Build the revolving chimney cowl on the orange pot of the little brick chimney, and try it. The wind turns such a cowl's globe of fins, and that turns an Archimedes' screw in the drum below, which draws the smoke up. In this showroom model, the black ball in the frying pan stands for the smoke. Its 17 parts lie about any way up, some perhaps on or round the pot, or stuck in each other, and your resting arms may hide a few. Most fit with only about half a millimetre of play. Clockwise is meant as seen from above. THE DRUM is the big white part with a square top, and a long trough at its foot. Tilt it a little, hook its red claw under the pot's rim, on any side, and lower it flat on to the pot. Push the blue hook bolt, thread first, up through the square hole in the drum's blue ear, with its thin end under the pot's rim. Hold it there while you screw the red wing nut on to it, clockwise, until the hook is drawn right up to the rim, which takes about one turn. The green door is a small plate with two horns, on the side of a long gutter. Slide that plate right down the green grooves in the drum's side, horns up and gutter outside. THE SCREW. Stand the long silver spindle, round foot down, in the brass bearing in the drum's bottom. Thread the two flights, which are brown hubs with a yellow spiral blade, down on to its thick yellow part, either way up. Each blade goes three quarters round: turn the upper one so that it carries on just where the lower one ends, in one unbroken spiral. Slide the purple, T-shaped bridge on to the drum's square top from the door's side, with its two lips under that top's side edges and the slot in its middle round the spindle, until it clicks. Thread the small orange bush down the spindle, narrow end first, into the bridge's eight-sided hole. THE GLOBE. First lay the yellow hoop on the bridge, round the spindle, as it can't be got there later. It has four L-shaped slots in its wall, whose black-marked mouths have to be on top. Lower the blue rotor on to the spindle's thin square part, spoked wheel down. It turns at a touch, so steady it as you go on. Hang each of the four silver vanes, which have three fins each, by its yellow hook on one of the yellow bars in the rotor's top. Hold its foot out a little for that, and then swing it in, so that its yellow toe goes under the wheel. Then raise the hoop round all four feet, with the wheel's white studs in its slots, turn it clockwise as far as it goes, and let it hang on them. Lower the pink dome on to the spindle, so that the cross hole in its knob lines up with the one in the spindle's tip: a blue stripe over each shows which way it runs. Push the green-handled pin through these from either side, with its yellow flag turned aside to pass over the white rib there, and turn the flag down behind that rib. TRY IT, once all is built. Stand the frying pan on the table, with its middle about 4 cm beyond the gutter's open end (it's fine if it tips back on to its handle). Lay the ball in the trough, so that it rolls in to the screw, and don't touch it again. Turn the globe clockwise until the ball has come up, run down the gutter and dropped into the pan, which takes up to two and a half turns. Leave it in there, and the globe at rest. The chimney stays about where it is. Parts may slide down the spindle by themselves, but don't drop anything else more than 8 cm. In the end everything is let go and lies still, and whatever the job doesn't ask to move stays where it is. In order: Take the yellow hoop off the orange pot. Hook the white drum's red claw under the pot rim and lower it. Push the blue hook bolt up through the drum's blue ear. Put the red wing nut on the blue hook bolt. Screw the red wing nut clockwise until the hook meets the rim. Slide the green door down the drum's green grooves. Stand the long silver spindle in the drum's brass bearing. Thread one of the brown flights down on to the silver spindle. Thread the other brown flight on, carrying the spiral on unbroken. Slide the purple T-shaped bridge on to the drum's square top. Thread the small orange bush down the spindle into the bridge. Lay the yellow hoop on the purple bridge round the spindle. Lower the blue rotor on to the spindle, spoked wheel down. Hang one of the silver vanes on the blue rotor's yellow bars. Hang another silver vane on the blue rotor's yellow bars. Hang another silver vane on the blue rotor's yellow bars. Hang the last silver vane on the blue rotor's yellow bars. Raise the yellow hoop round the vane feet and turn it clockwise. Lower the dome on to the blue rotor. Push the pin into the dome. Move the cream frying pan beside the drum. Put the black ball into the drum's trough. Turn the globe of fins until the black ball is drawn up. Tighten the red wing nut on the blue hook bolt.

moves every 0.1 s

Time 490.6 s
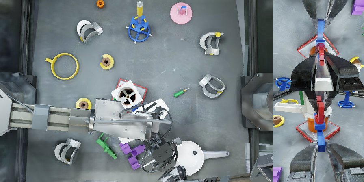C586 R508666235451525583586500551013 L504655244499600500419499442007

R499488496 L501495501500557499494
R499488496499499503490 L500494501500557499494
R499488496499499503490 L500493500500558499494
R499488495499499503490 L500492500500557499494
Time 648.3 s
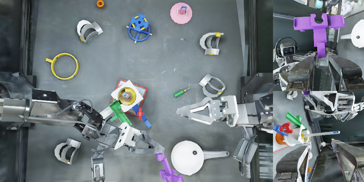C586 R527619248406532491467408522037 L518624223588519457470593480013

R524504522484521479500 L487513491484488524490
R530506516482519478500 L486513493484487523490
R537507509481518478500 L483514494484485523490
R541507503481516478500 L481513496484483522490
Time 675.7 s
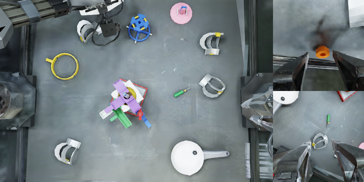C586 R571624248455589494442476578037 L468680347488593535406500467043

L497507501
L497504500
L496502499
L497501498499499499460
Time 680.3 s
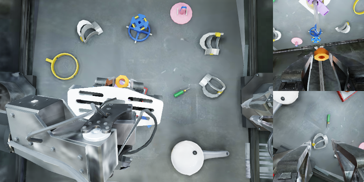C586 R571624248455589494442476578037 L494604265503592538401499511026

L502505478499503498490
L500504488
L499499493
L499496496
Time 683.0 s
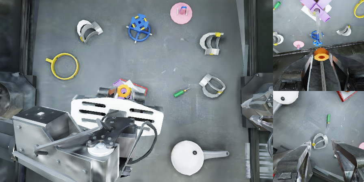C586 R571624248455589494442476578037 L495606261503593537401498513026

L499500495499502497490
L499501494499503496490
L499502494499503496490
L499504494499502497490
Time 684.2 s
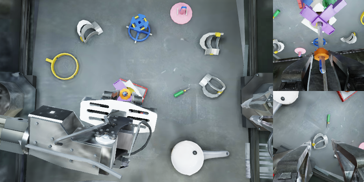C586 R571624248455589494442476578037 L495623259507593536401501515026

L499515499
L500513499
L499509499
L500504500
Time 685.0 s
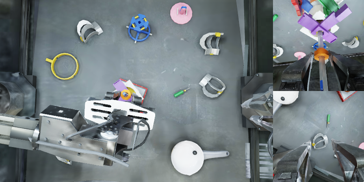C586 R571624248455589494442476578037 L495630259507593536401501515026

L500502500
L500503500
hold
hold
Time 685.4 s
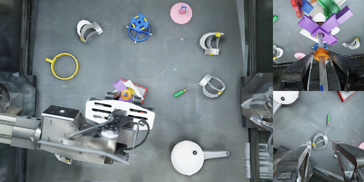C586 R571624248455589494442476578037 L495632259507593536401502516026

L500498500501500500514
L500497499500500499513
L500497499500500499511
L501497500
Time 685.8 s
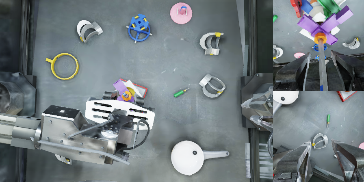C586 R571624248455589494442476578037 L495632259507593536401501515037

L501498499
L500497499
L500497500
L500497499
L500497500
L500498500
L500497500
L500498500
L500498499
L500497500
L500497499
L500498500
L500497499
L500497500
L500497499
L500497500
L501498500
L501498500
L500498500
L500497500
L500497499
L500498500
L500498499
L500498500
L500497500
L500497500
L500497499
L500498500
L501503499505504498500
L501508499509509497500
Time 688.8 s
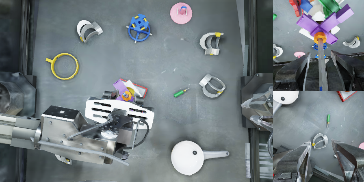C586 R571624248455589494442476578037 L495633260508592539402502517037

L501512497511511497500
L500512497511511497500
L500509499509508497500
L501507500506505498500
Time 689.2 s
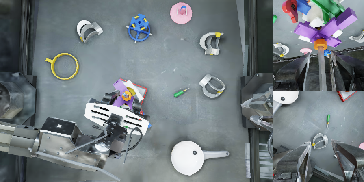C586 R571624248455589494442476578037 L495637260515587547404502528037

L501506500503502499500
L500507500
L500505499
L500507499
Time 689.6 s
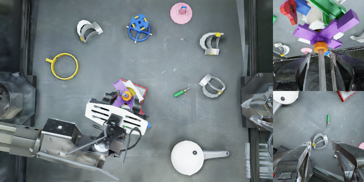C586 R571624248455589494442476578037 L495639260517586549404502529037

L500509498502501501500
L500507499
L501506498
L501506498
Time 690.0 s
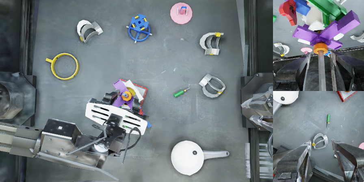C586 R571624248455589494442476578037 L495639260517585550404503529037

L501506498501501501463
L501506498501501501463
L500506498501501501476
L501507497500501501486
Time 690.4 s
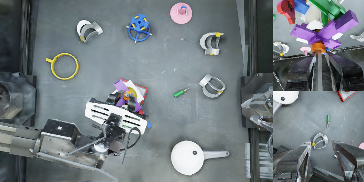C586 R571624248455589494442476578037 L495639261517585551404502529015

L501507497500501501486
L501507496500502501486
L501507497
L501506496
L501507496
L501506496
L501506496
L501507497
L501507497
L501506497
L501507497
L501507497500501501527
L501507497500501501527
L501507496500501501521
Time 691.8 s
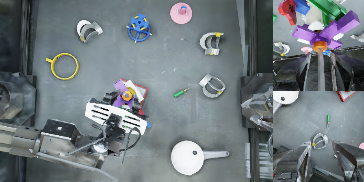C586 R571624248455589494442476578037 L495639260518585550404503529038

L500506498500501502505
L500506498
L500506498
L500506498
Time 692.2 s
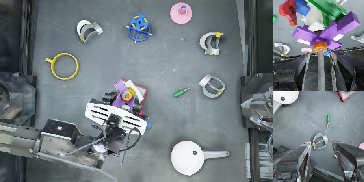C586 R571624248455589494442476578037 L495640260518585550404503529040

L501506499
L501505499
L501504499
L501503499
L501503499
L500503499
L501503499
L501502499
L501502499
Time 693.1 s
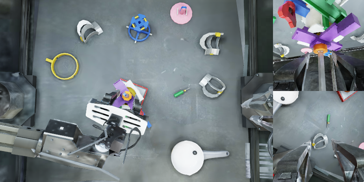C586 R571624248455589494442476578037 L495641260517585550404502529040

L500502499
hold
L501502499
hold
hold
L500502499
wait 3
L499490494500500500500
L498480489500500499500
L497472486
L495467484
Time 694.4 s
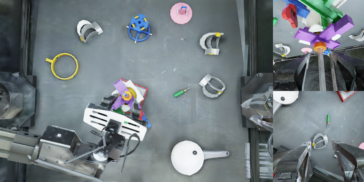C586 R571624248455589494442476578037 L494637257516585550405500530040

L490461484498502497500
L486457483497503496500
L476457483495504495481
L468458482494505496481
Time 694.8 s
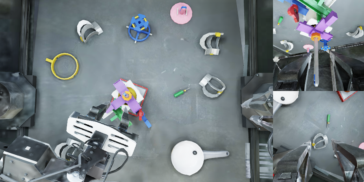C586 R571624248455589494442476578037 L488624251520586547406504533029

L461465487493506497489
L457474492492507498500
L461490505492504500500
L467504515491501502500
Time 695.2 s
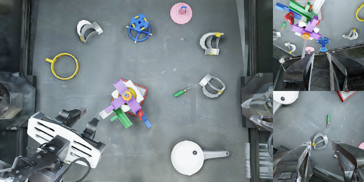C586 R571624248455589494442476578037 L476616248525589538409508540023

L476522528491496505500
L482533539491492507500
L483545545490489508500
L483551548489487508500
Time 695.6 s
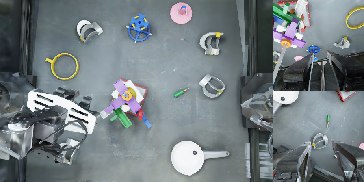C586 R571624248455589494442476578037 L468629261514595529406504533023

L479553548487484507500
L475552547486483507500
L471553544486481506500
L467554541486481505500
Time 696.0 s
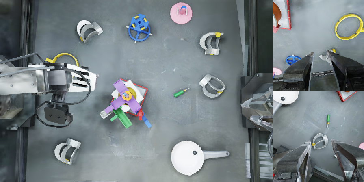C586 R571624248455589494442476578037 L459646277503599515401501513023

L468551533487481503500
L468548528488482501500
L473543519490485501500
L477538514492488501500
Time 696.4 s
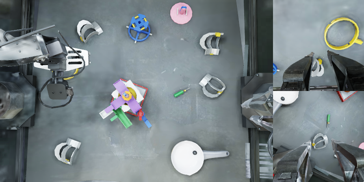C586 R571624248455589494442476578037 L450660286501600504400501496023

L485532507495492501500
L490528503497494500500
L493519501497496500500
L495511500498498501500
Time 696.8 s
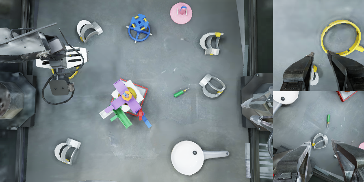C586 R571624248455589494442476578037 L447669288501600500401501489023

L496506500
L496505500
L496504499
L497504499
L497504500
L496504500
L497504499
L497504500
L497504500
L496504500
L497504499
L497504499
L497504499
L497504500
L497504500
L497504499
L496504500
L497504500
L497503500
L497504500
L496504500
L497503500
L497503500
L497511499
L496518500
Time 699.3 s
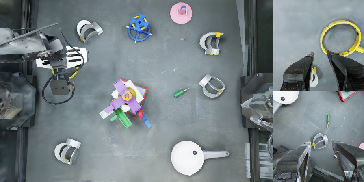C586 R571624248455589494442476578037 L447669288501600500401501489023

L496522500
L495523500
L495517500498498501500
L495515500
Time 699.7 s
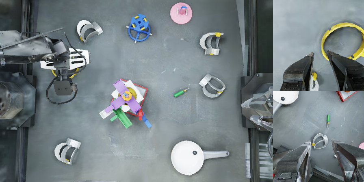C586 R571624248455589494442476578037 L447676288501600500401501489023

L494515500499497502500
L495516499
L496511499
L496510499
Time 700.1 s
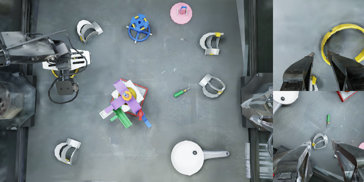C586 R571624248455589494442476578037 L447679289501600500401501489023

L496511499
L495513498
L495513499
L495511499
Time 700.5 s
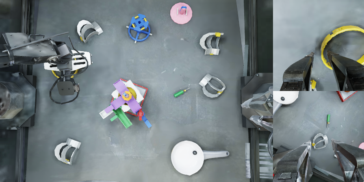C586 R571624248455589494442476578037 L447682289501600500401501489023

L495508498
L496505498
L495504498498498501478
L495504498498498501478
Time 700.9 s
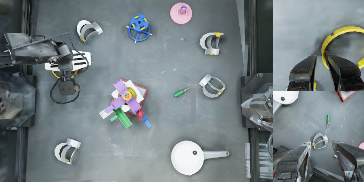C586 R571624248455589494442476578037 L447683288501600500401501489007

L495504499499498501490
L495504500
L495504499
L495504499
L495504500
L495504499
L495504499
L495504499
L494504499
L495504499
L495504499
L495504499
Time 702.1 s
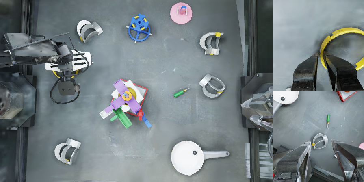C586 R571624248455589494442476578037 L447683288501600500401501489004

R487503503499505503488 L499493502500497500498
R473505505497510506488 L502483504501496498498
R461507508495514509492 L510475509504493494498
R456508510494516511500 L517472514507490491498
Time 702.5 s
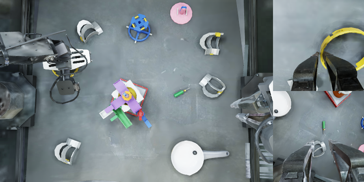C586 R562625249447585495453475585026 L448678290504600503401505484004

R452507513494517513500 L524473519508486486498
R450507514493517515500 L529472522510484482498
R449506518492518516500 L535470525510482478498
R449506520491518517500 L538468525509482475498
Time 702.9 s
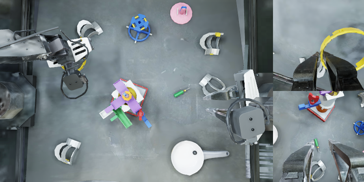C586 R544627253432574500476478595026 L457669297523596516410527466004

R451505523490518518500 L540464523508482473498
R452504524490517519500 L540462522507482471498
R456503526489516520500 L541457519504483469498
R459501526489515521500 L541456516503485468498
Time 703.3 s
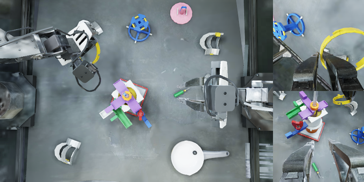C586 R527629261418557506499489599026 L470657304547583530433556451004

R465501527487515521500 L539454515500486467498
R469500527487514521500 L538453515499488467498
R474499528487512521500 L537455515496489466498
R478497528487510522500 L536458516494490466498
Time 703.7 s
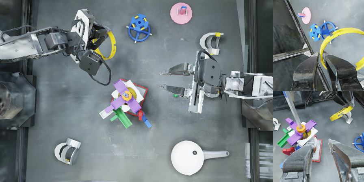C586 R516631269409540512516507598026 L481645307568564536461573444004

R484497526489508522500 L533461518492491466498
R487496524488507522500 L531465519490492466498
R493495523487506522500 L528464518491495467498
R498493523487506523500 L525465516490496467498
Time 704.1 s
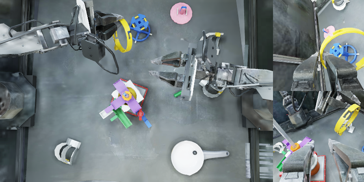C586 R510631277403519516521528594026 L492633312585537538497574433004

R503494522487505522500 L520464515488498467498
R506493520487503521500 L517464514487499467498
R511493518488502520500 L512465512488501469498
R513492516489502519500 L508466511489502470498
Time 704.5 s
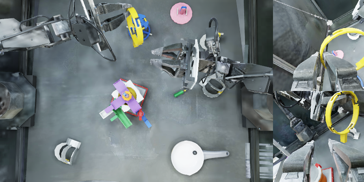C586 R511630285402495520514551585026 L499621314594506534525557422004

R515492512490501518500 L504469508489504473498
R516491511491500517500 L501471509490504475498
R517492510493500514500 L499474508492504479498
R517493508494500513500 L498479506493504482498
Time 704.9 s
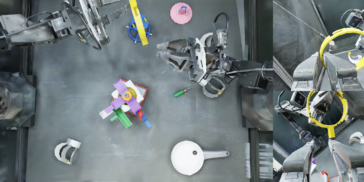C586 R515628288404480522505562578026 L500613315594486530533541415004

R515493506495500511500 L497481506494503484498
R515493505495500510500 L497483505494503486498
R511495503497500506500 L498488505496502491498
R508496501500500503500 L498493506498500495498
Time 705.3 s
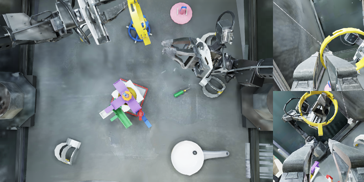C586 R518627290407471523497568573026 L499609315593474526534530411004

R506498500 L498496507
R505497500 L498497507
R505497500 L498498507
R505497501 L498496507
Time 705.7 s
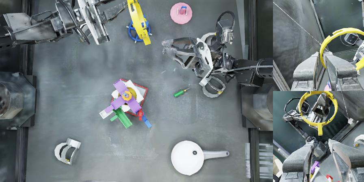C586 R518627290407471523497568573026 L499609315593473526534530411004

R504497500 L498497506
R505497500 L498498507
R505498499 L498497507
R504497500 L498497507
R505496500 L498497507
R505497500 L498497507
R505497499 L498496507
R505497499 L498497506
R505497500 L498496506
R504496500 L498497507
R505496500 L498497507
R505497499 L498496507
R504496500 L498496507
R505497500 L498497506
R505497500 L498497507
R504496500 L498497506
R505496500 L498498506
R504497500 L498498507
R505497500 L498497507
R498495500 L498498507
R491493501503501501500 L498497507
R486491501503501501500 L498497507
R484490500504501502500 L498497507
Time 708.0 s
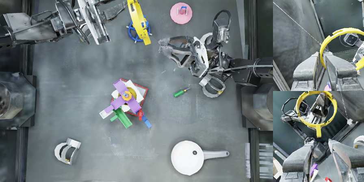C586 R515627291407471524498567574026 L499609315593473526534530411004

R485489501503501502500 L498497507
R486489502503500502500 L498497505
R489489500 L499499503
R494491500 L500499502
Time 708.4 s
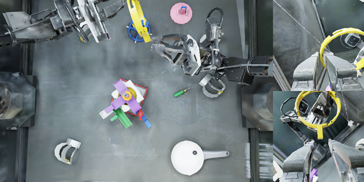C586 R510626293408470524498566575026 L499608316592472527535529411004

R495490500
R494490500
R493490499
R493490499
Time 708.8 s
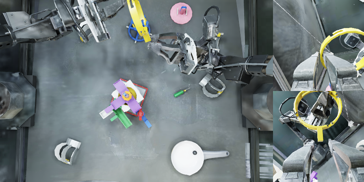C586 R508625293408470524498566575026 L499608316592472527535529411004

R493489499
R496490499
R499491498
R500492498501500501475
